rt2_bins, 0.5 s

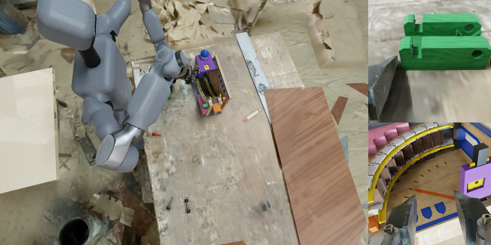R 474 -64 331, 41 29 -87, -13 96 26, 37. L 298 17 6, -1 -92 -39, -100 2 -1, 82. Camera 379 -507 1088, 3 26 -96, 100 -8 1

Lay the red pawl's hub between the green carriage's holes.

0 100 100 96 111 142 121 93 128 146 137 128 128 128 15
